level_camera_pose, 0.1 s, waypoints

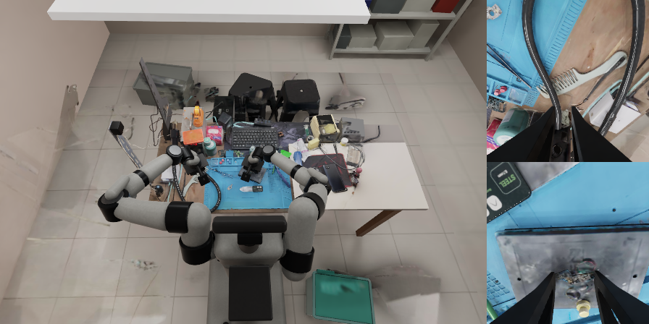R 48 1204 653, 1 100 1, -92 1 40, 36. L -216 1067 575, -4 100 8, -87 0 -49, 15. Camera 1228, 0 86 51, 100 0 0
R512801413501600501408501540036 L446767394496600508413500451015

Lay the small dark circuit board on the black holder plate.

R512801414501600501408500539045 L446767394496600507413500451017
